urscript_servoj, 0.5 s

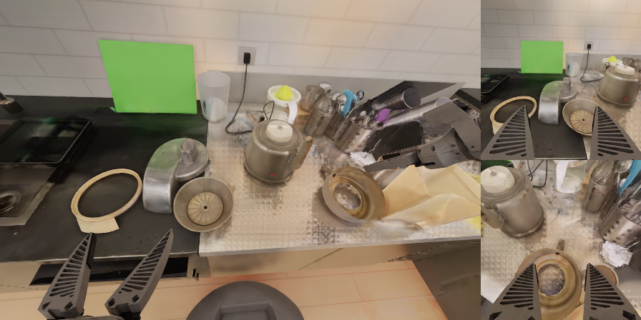R joints -34 -71 -3 -109 52 -78 28, 531 -378 181, 42 22 -88, 44 -90 -2, 91. L joints 129 -3 -8 -163 -6 16 -6, 335 251 229, 93 -2 -37, -2 -100 2, 119. Camera 230 94 563, 64 -11 -76, -8 -99 7
servoj([-0.6012, -1.2316, -0.0546, -1.9048, 0.9001, -1.3662, 0.4854]) # right
rq_move(62) # right
servoj([2.2462, -0.0519, -0.1440, -2.8469, -0.1096, 0.2845, -0.1045]) # left
rq_move(3) # left

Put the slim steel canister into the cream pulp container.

servoj([-0.0359, -1.3092, -0.6700, -1.6830, 0.6182, -1.3399, 0.8446]) # right
rq_move(59) # right
